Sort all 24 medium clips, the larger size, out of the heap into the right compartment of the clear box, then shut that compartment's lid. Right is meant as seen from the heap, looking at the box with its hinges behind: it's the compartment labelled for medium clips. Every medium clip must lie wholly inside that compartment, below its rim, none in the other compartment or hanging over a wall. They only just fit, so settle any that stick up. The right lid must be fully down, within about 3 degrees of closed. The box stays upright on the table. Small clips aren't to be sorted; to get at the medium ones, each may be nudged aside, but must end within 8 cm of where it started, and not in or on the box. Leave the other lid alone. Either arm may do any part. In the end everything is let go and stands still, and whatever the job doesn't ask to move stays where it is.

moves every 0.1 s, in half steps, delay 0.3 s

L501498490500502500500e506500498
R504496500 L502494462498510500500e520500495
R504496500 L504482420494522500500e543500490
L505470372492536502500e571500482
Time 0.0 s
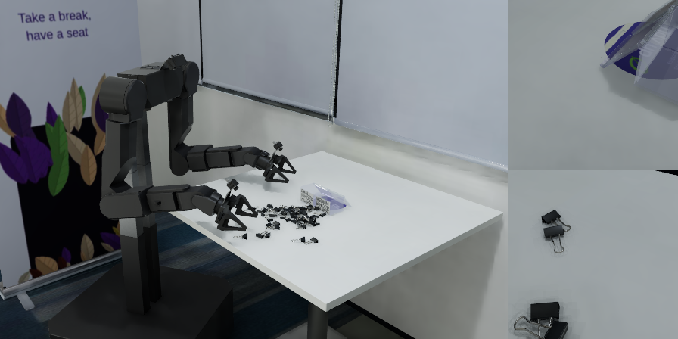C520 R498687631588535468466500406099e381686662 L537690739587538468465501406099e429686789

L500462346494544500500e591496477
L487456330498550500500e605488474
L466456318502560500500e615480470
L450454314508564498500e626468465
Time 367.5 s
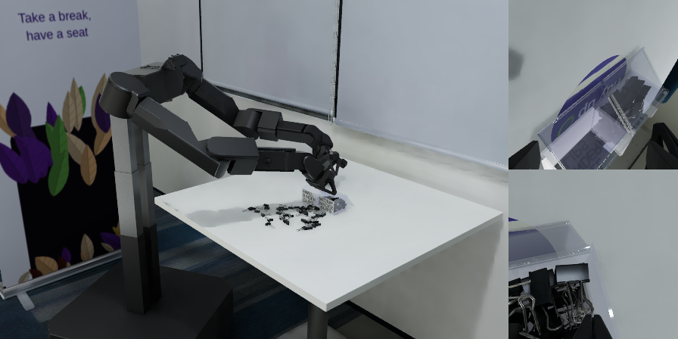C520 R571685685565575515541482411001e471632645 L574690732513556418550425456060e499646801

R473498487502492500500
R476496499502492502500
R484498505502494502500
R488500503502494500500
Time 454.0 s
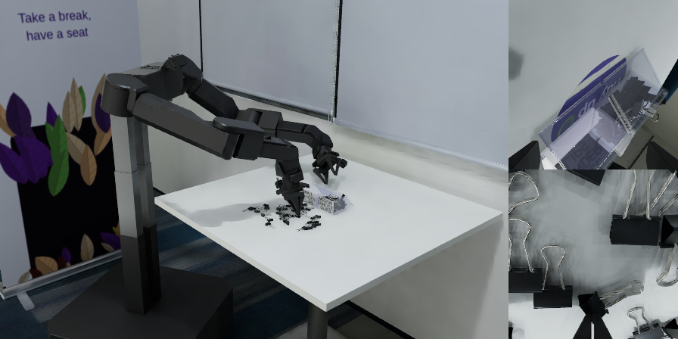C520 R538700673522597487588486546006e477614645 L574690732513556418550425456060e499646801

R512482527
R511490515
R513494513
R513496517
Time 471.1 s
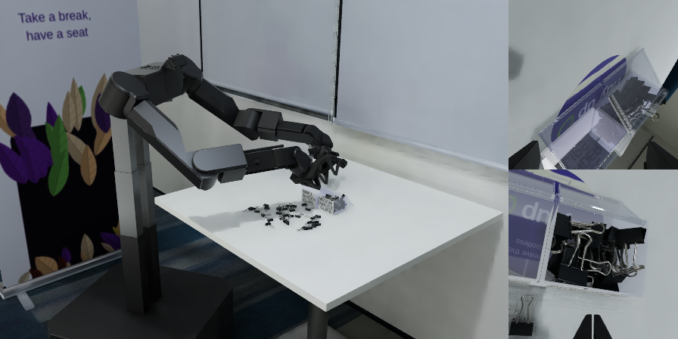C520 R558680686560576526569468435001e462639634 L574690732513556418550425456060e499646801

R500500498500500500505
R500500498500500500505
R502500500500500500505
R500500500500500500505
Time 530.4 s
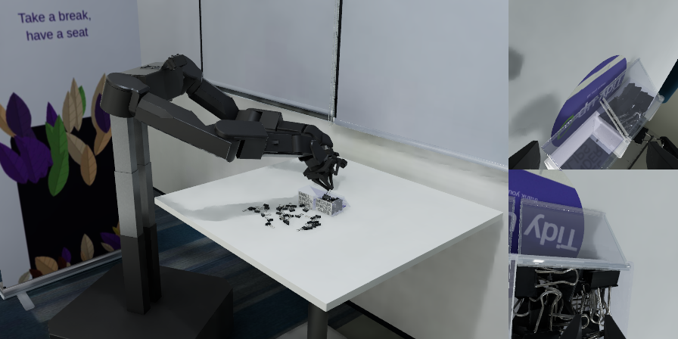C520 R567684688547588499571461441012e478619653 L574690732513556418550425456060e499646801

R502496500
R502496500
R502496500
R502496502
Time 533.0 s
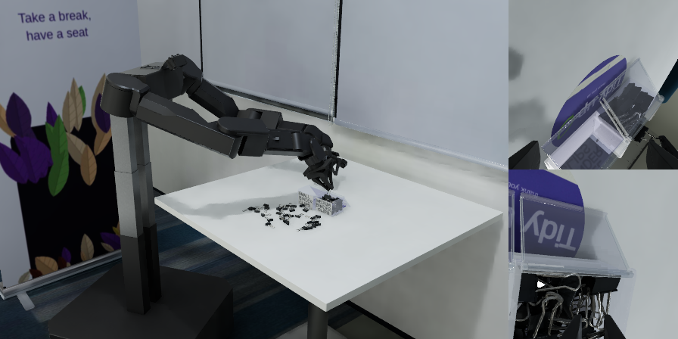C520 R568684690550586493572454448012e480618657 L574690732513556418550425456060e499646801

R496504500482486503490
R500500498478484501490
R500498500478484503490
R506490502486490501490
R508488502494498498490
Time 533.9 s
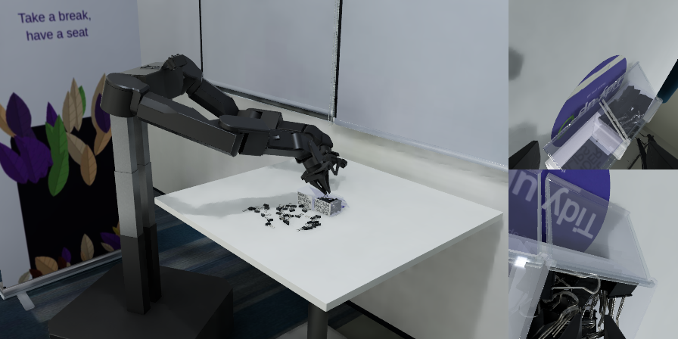C520 R566687690548587487579451464012e481616659 L574690732513556418550425456060e499646801

R508488504
R506490504
R502496500
hold
hold
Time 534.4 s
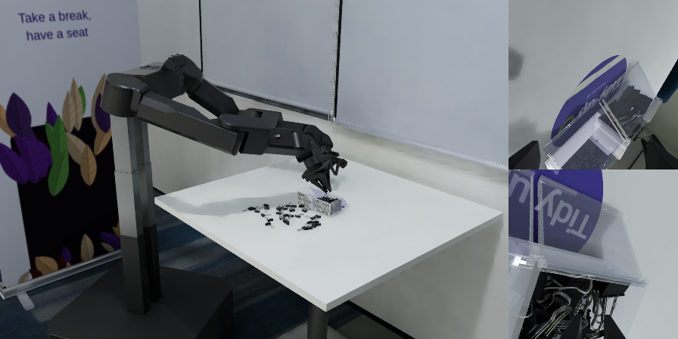C520 R567685690549586486579450464012e481616660 L574690732513556418550425456060e499646801

R498502496
R496504494
R496504496
R494506494
R494508492
R494506492
R496504496502500500514
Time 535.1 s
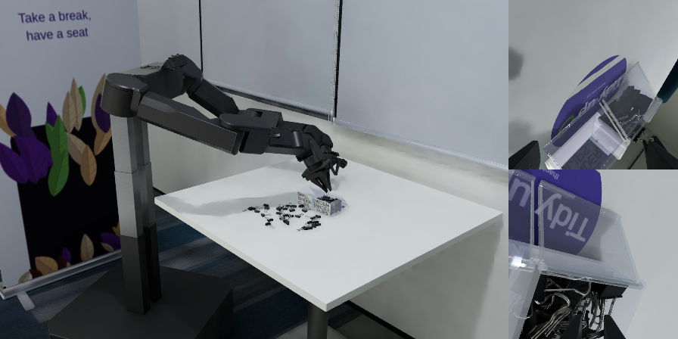C520 R567685690549586486579450464012e481615660 L574690732513556418550425456060e499646801

R496504498502500500509
R496504496500500500507
R496504496
hold
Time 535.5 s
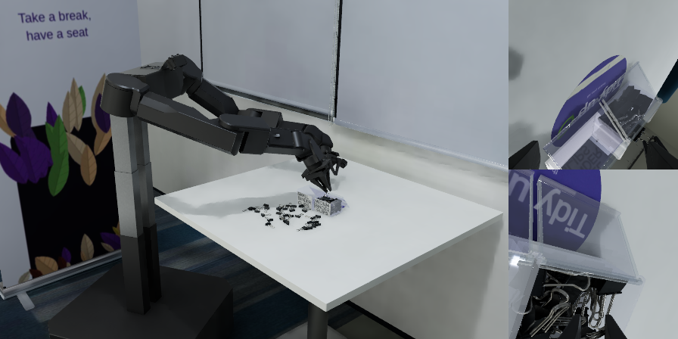C520 R566685690549586486579449465017e481616659 L574690732513556418550425456060e499646801

hold
hold
hold
hold
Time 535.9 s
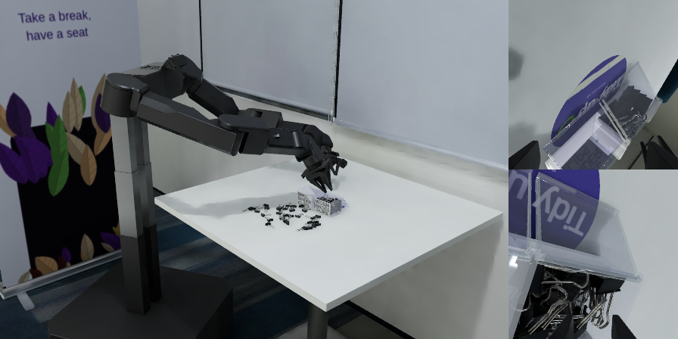C520 R566685689550586486578449465021e480616658 L574690732513556418550425456060e499646801

hold
R492496494510504499485
R485490489520508499485
R477494485532512498500
R477498487538514498506
R474502497540512500506
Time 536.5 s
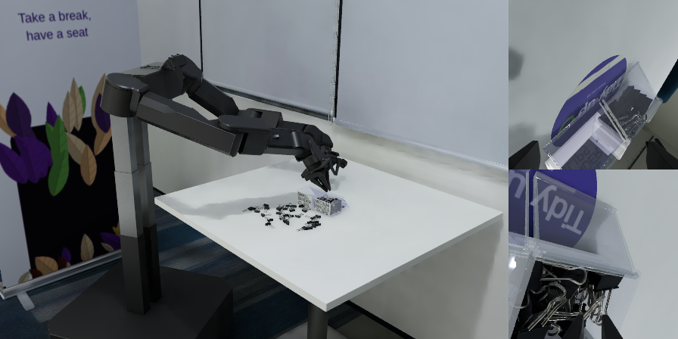C520 R565684688550586490577450460000e479617653 L574690732513556418550425456060e499646801

R476502499538514498505
R478498499534512498500
R480498499530508500500
R486496499526508501500
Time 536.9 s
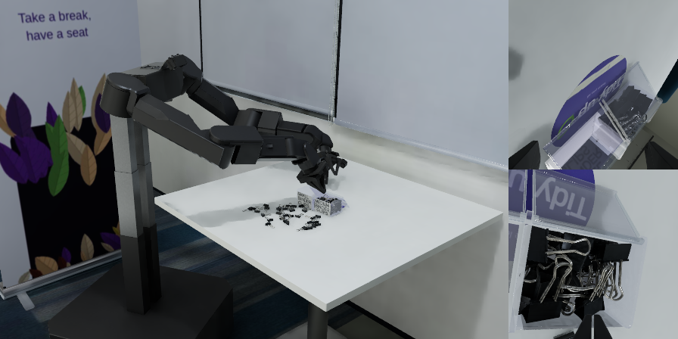C520 R561684684551586504571460442001e474622642 L574690732513556418550425456060e499646801

R488496499524508501500
R488498499522508503500
R488500497522508503500
R492498496518506501500
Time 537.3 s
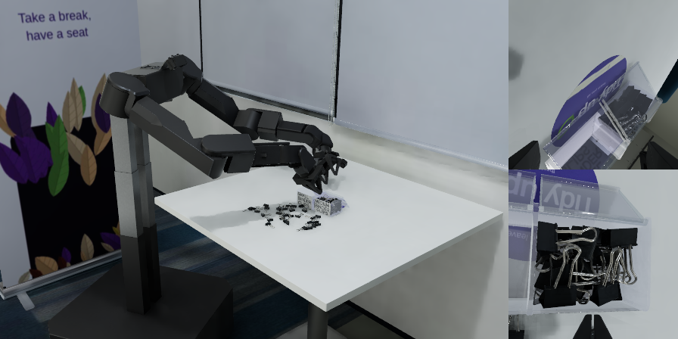C520 R558684683552584518566474430001e468628634 L574690732513556418550425456060e499646801

R494500498510504501500
hold
R498496508
R500496506
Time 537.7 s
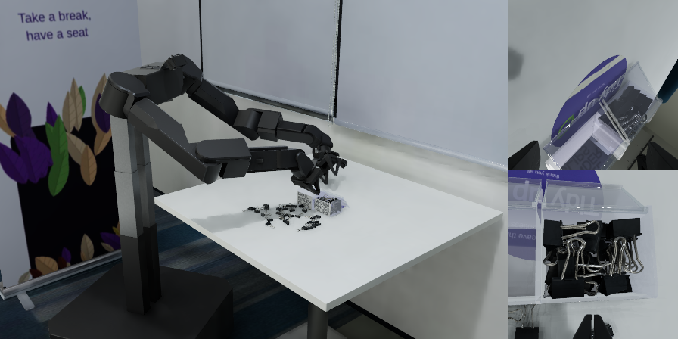C520 R556684681552582524563482425001e465630632 L574690732513556418550425456060e499646801

R500498506
hold
hold
hold
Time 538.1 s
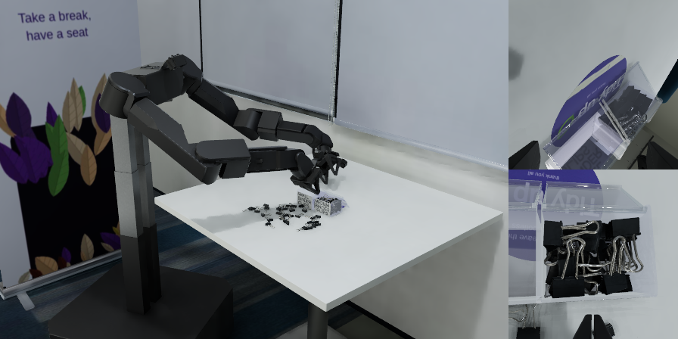C520 R556683681552582525563483424001e464631631 L574690732513556418550425456060e499646801

hold
R488510507502498502500
R479518515506498504500
R471526520506498506500
R471526516506498506500
R484520509
R494518504
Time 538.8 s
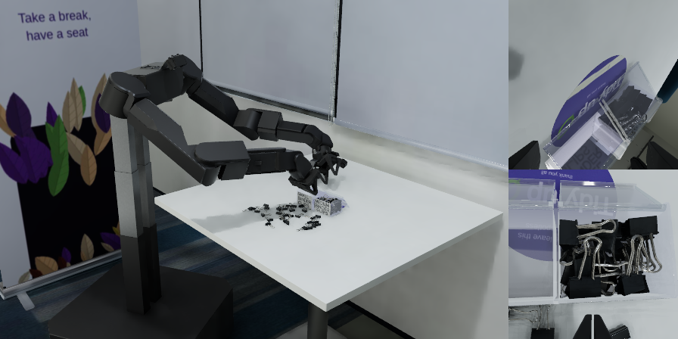C520 R554686684550582528564487424001e464632631 L574690732513556418550425456060e499646801

R500518504
R498522506
R500520502
R500512506
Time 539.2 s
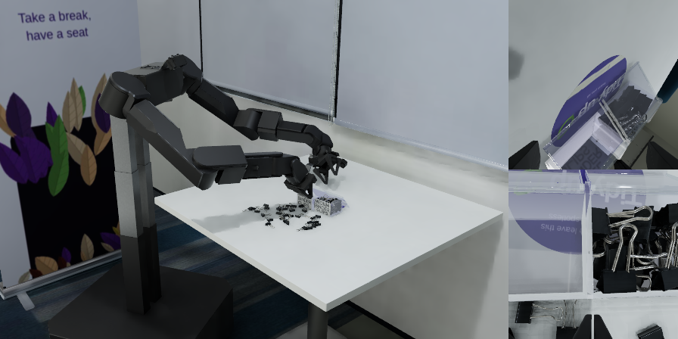C520 R550690686548582531565491424001e462636631 L574690732513556418550425456060e499646801

R500504504
R500502502
R502502506
R504502508
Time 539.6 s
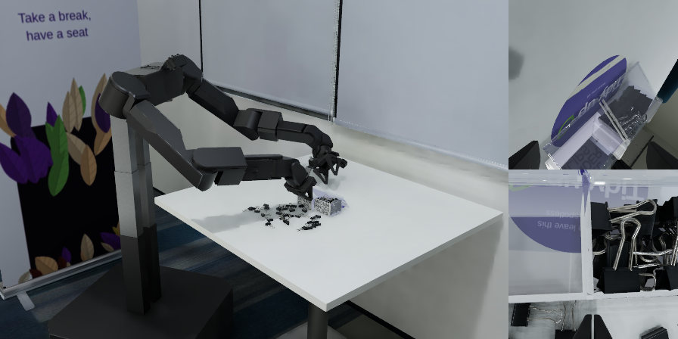C520 R550692686548582531564491424001e462636632 L574690732513556418550425456060e499646801

R509500510
R508500508
R506498506
R506498506
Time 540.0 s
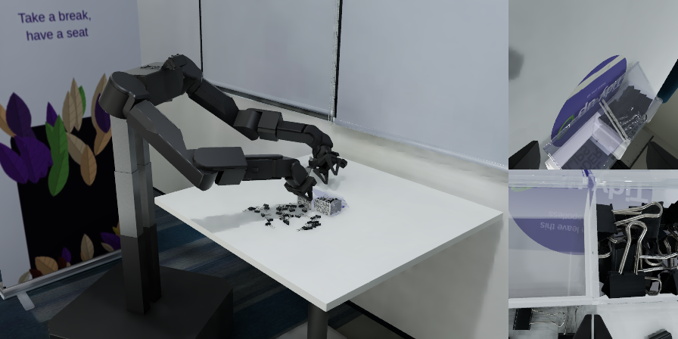C520 R551693688548582531564491424001e463637633 L574690732513556418550425456060e499646801

R506498508
R505498510
R505496512
R505496510
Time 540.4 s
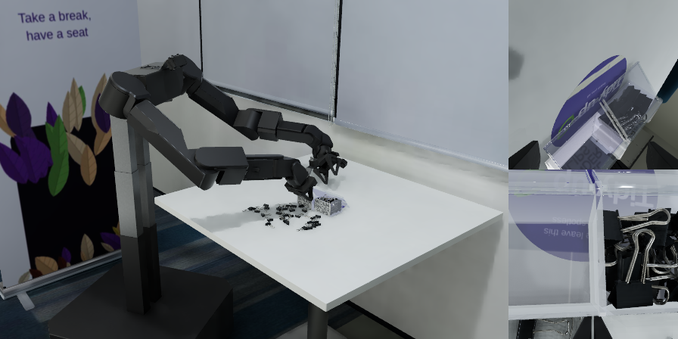C520 R551693689548582531564491424001e463637634 L574690732513556418550425456060e499646801

R505496510
R505498510
R505498510
R505498510
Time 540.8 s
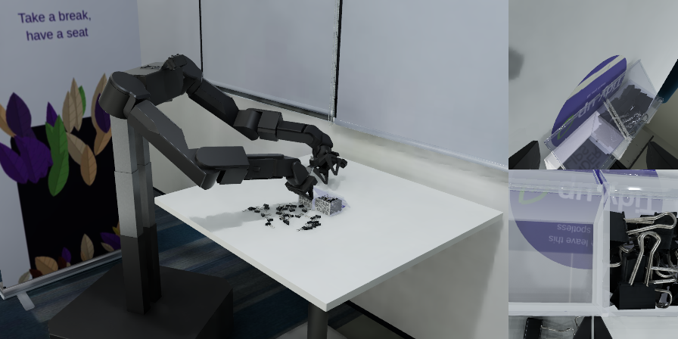C520 R552693691548582531564491424001e464637635 L574690732513556418550425456060e499646801

R505496510
R507496510
R504498508
R504498504
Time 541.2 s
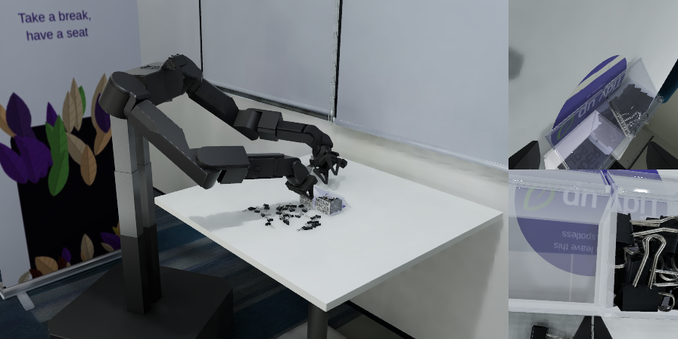C520 R552693692548582531564491424001e464637636 L574690732513556418550425456060e499646801

R502498500
hold
R502496500
R504496500
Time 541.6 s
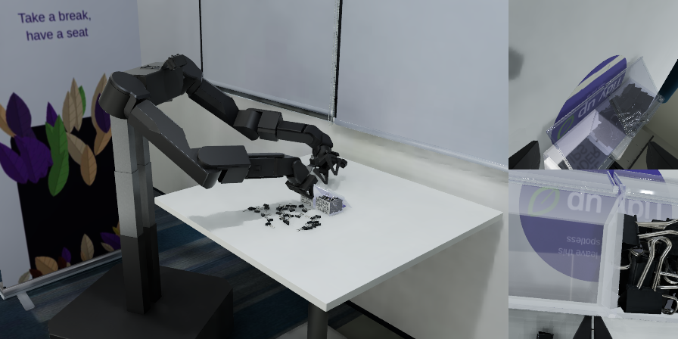C520 R552693693548582531564491424001e465637637 L574690732513556418550425456060e499646800

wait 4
R500484496 L505504478500504492500
R497468490 L510508457501508484500
R509448489 L509514441503510484500
R523440487500500494500 L511512437503510484500
R549456485491502490500 L513510443505508482500
R564478495485504487500 L513512449505508484500
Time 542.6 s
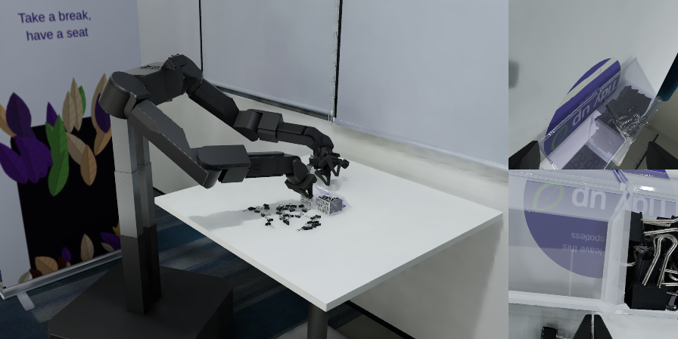C520 R551691694546583530565490425001e466635638 L575691726515555418541421455060e500646797

R564494503483506489500 L509512449505508486500
R549502509488502493500 L512510457505506488500
R542502496490502495500 L508506466503506490500
R535504484490504497500 L507506484
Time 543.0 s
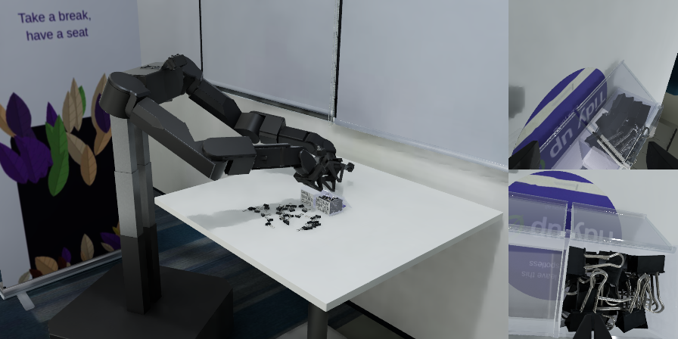C520 R561684692553581523563480425001e470630640 L578693717517555418529418451060e502646790

R531504484492506496500 L502504496
R524504495494504496500
R518502499494502498500
R518500497496502498500
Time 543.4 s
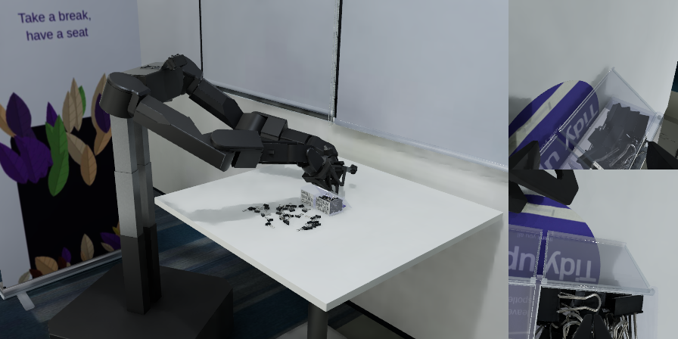C520 R569685693557580517561472426001e475626649 L579694711518555418523417449060e503646785

R514496495
R508502494
R504510494
R504512496
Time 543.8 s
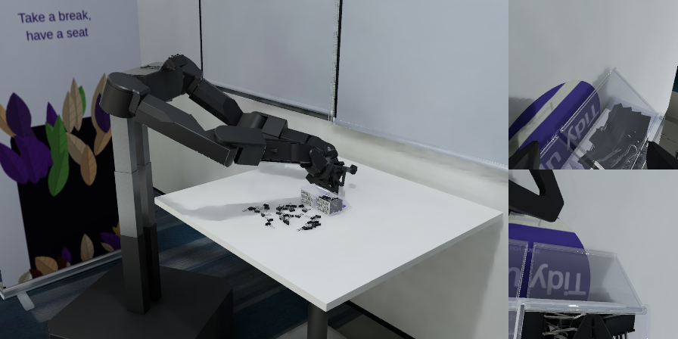C520 R572686693559580514560469426001e477625654 L579694711518555418523417449060e503646785

R502508500
R500504500
hold
hold
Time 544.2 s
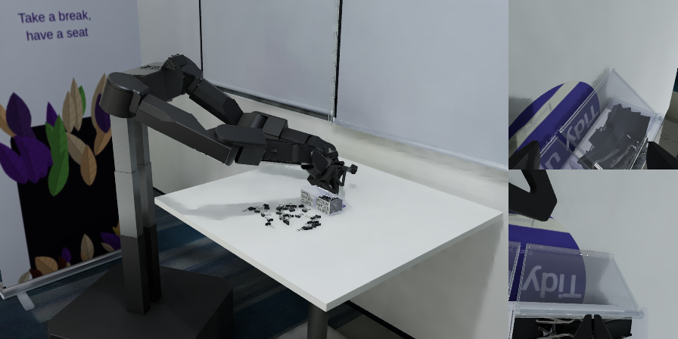C520 R573688693559580513560469426001e478624656 L579694711518555419522417449060e504645784

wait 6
R500504498
R502508498
R502512498
R500514500
R498512504
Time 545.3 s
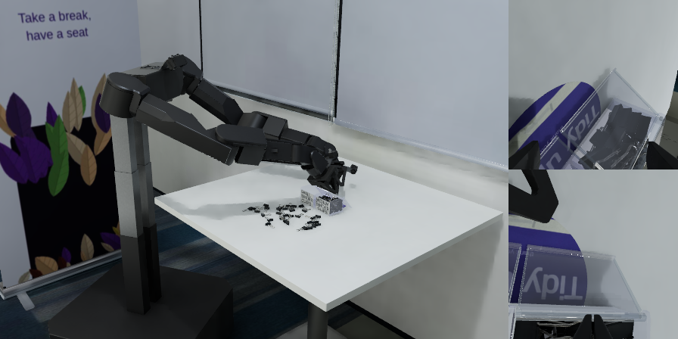C520 R573688693559579514560468426001e478624657 L579694711518555419522417449060e504645784

R496510502
R496510500
R494512500
R494512500
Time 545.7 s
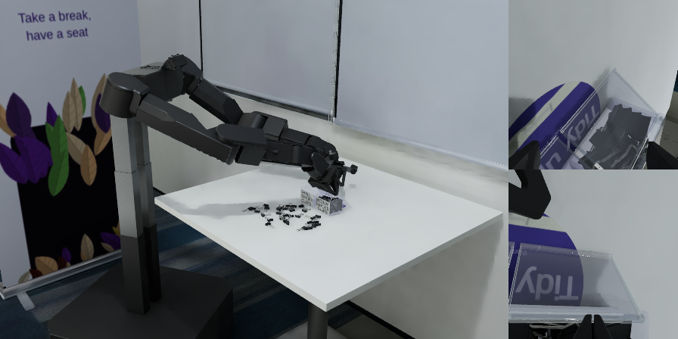C520 R574689692559579513559468426001e478624657 L579694711518555419522417449060e504645784

R494510500
R494510502
R494510502
R494510502
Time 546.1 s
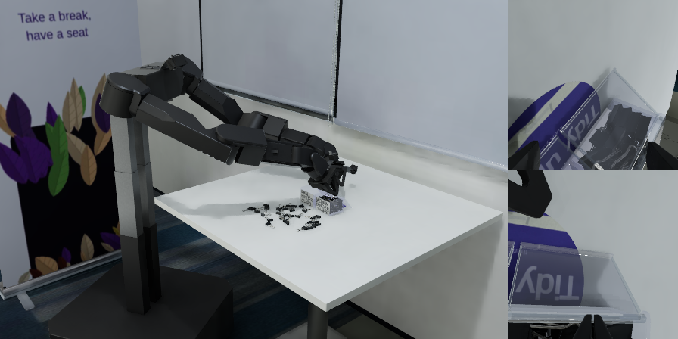C520 R574689692560579513559468426001e478624657 L579694711518555419522417449060e504645784

R494510502
R494510502
R494508502
R494508502
R496508500
R496508498
R498506500
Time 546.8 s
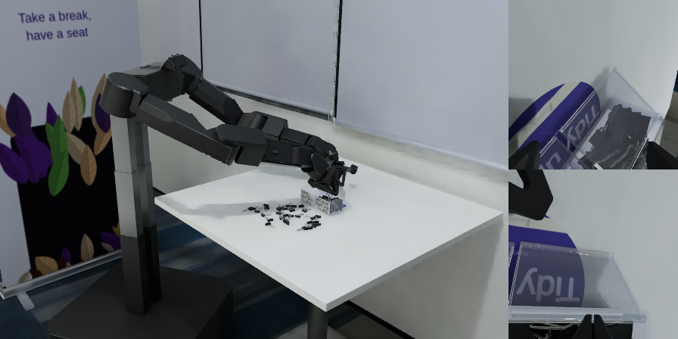C520 R574689693560579514559468426001e478625658 L579694711518555419522417449060e504645784

R498506498
R498504498
R498504498
R498504498
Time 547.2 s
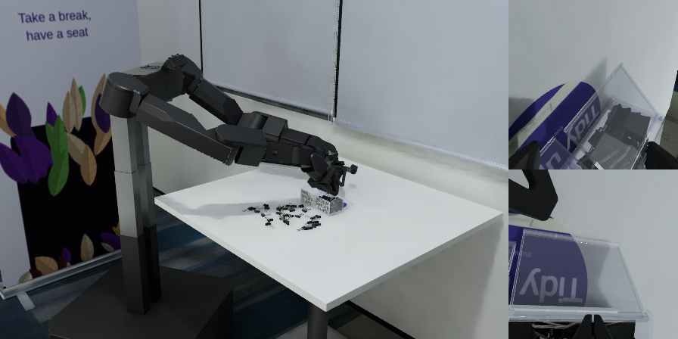C520 R574690693560579514559468426001e478625657 L579694711518555419522417449060e504645784

R498504498
R498504498
hold
hold
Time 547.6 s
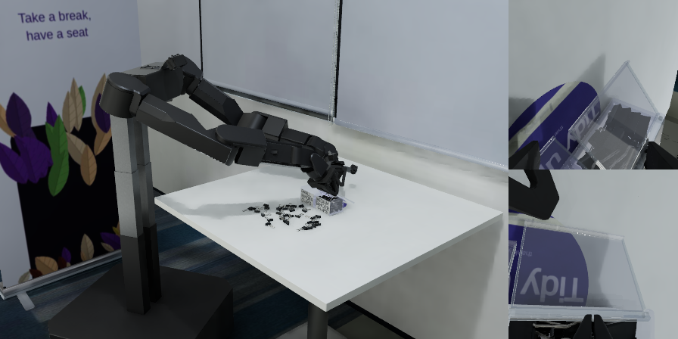C520 R574690693560579514559468426001e478625658 L579694711518555419522417449060e504645784

hold
hold
hold
hold
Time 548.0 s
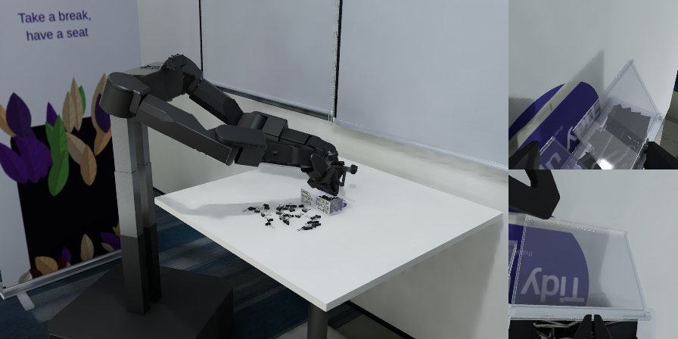C520 R574690693560579514559468426001e478625658 L579694711518555419522417449060e504645784

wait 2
R498504496
R498504496
R496504494
R496504494
R498504496
R500504496
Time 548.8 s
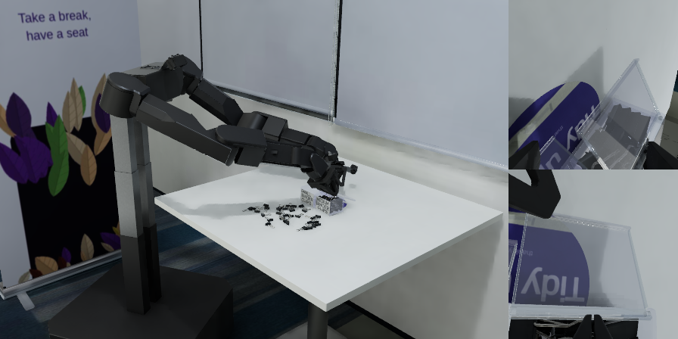C520 R573690693560579514560468426001e478625657 L579694711518555419522417449060e504645784

hold
hold
hold
hold
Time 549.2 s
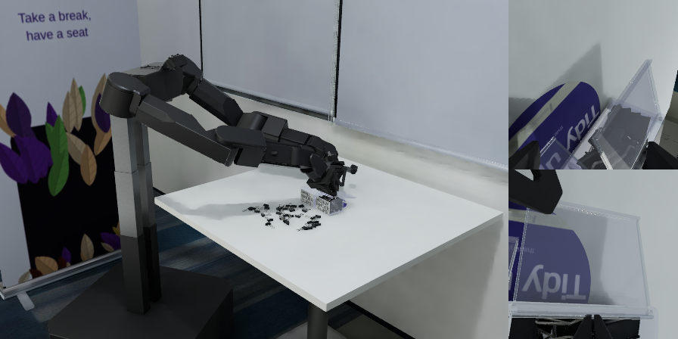C520 R573690693560579514560468426001e477625657 L579694711518555419522417449060e504645783

hold
L505500480
L508500460
L509490449
L508484458
L513480475
L513476483
R500494498498500498500 L507482488
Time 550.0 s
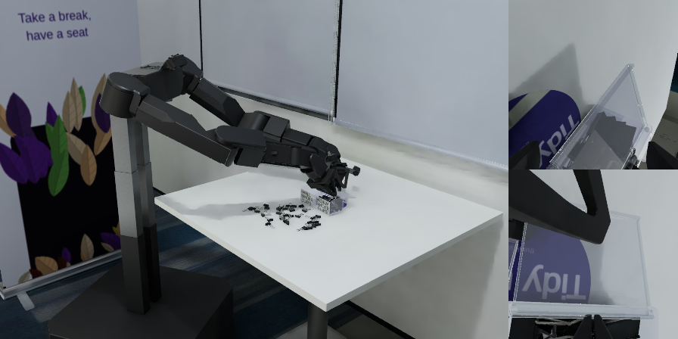C520 R573690693560579514560468426001e477625657 L581691702518555418522417449060e506643778

R502484496 L502488492
R502466496 L498494496
R508440494 L498494498
R497424482508502492500 L496488494499506490500
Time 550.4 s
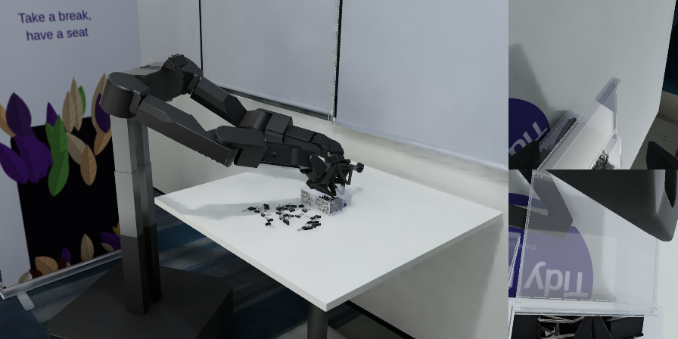C520 R572692693559580514560468427001e477626656 L583688700518555418522417449060e508640775

R483418473513502489500 L494486494501510480500
R482422471513500487500 L490490497501510482500
R467448476519502489500 L486500505503512482500
R453456483529504488500 L487506511507514478500
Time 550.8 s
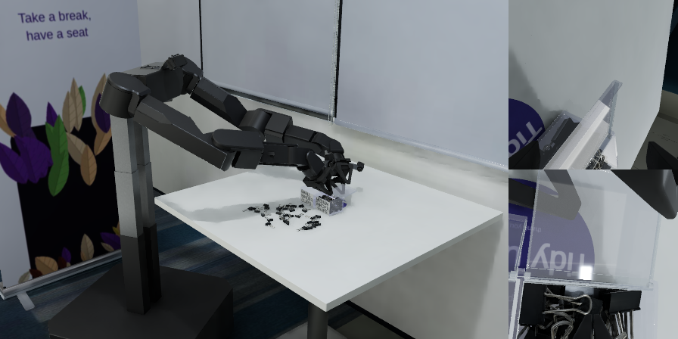C520 R568685689559580513559469426001e473628647 L583684697519554418515416448060e508640775

R459462490523502489500 L486504509505510482500
R462464472521504487500 L486500503503510482500
R460458472527502484500 L484500503505514476500
R463460478523500487500e449508445 L486502505505512482500
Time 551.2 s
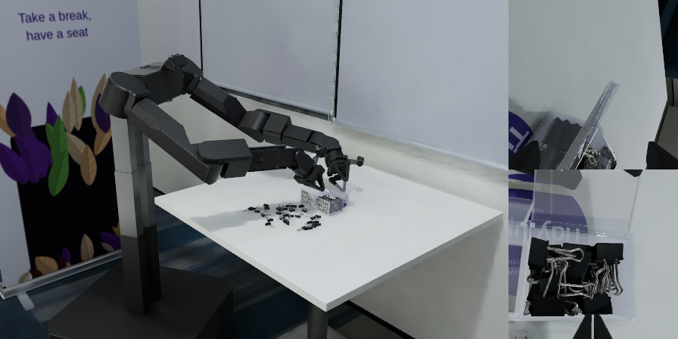C520 R558683682562575522555477420001e463633631 L581683697521553418499416446060e507641778

R464478462519502489529e447508447 L486504507507512484500
R464478462523500485529 L486504505511512479500
R462488464521500487516 L486502505509510481500
R466500458517502489500 L484504503507510486490
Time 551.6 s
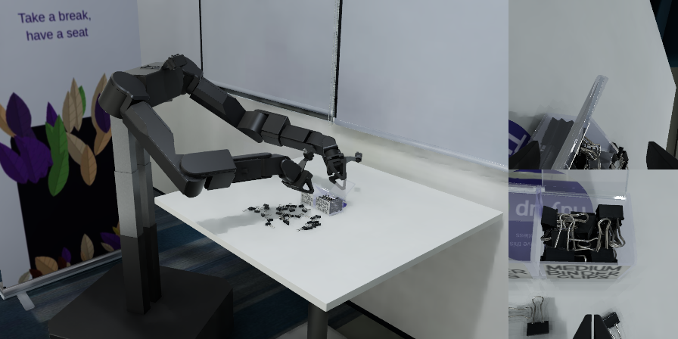C520 R550681678567568531553486416008e452639622 L580681696521552417483419444060e506642780

R478488467517500487500 L486508505509510487490
R486482469513500487500 L486508505509508489495
R490484468511502489500 L490506507508506492500
R494482472510502491500 L490504507506506492500
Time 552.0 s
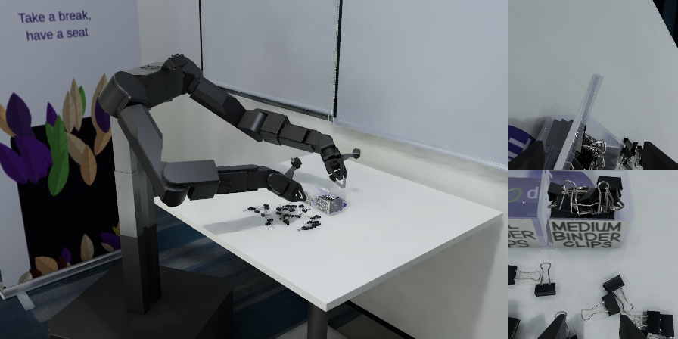C520 R540685671571557542554495416029e440643614 L578680695522555419468426441050e506641782

R501480482506500492500 L494504508504504494500
R511474489504502494500 L490504505511510487500
R516470491502502494500 L486504503519514479500
R516470493502502494500 L488500501511510487500
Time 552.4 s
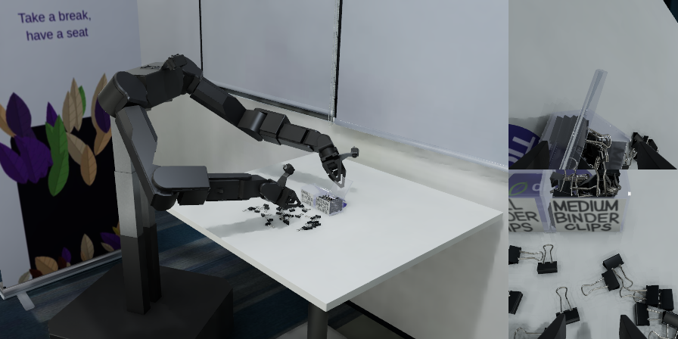C520 R536687667572553545554498416029e435644611 L577680695523556421462430439050e507641782

R516470491502502494500 L490490499511512485500
R516470493502502494500 L492490500517516477500
R514476493 L492488498511512485500
R508484498 L492488498511514485500
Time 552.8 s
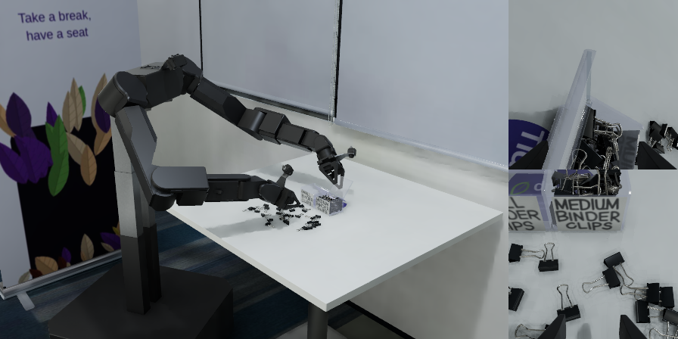C520 R536687667572552545554498416029e434644611 L575682695524563426450443435050e507640783

R506486498 L490492499517518479500
R506488498 L492494502511512487500
R504494498 L494492502502504496500
L498496506
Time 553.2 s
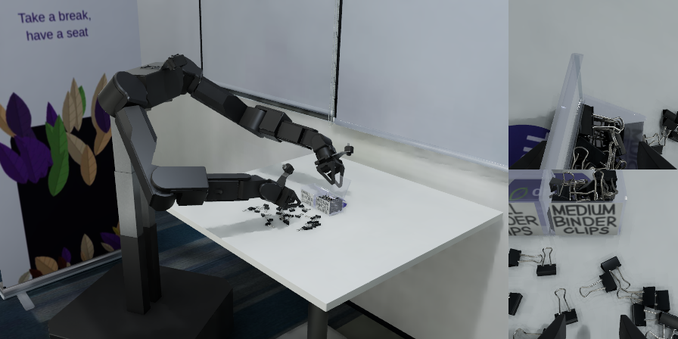C520 R537685667573551546554499416029e434644611 L573681694525568431436458436050e508638784

L498498506
L498502508
L498502508
L500502506
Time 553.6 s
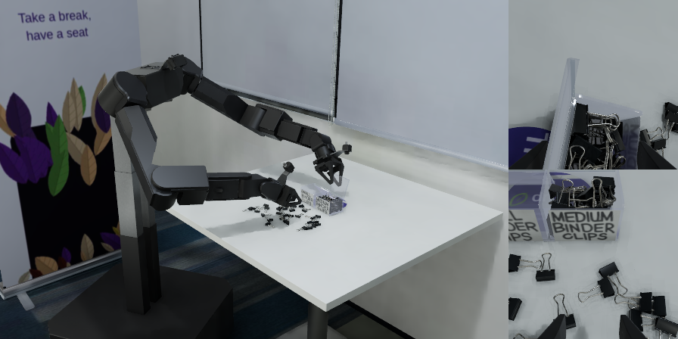C520 R537684667573551546554498416029e434644610 L572680693524568431434459437050e509636784

hold
hold
hold
L496500500514504493486
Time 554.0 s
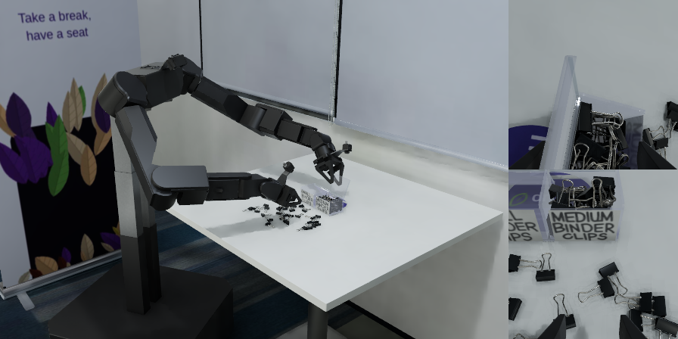C520 R537684667573551546554498416029e434644610 L573680694525568431434460437050e509636784

L496498500527510486486
L494490494529514482493
L500480492529514482500
L493486490529516484500
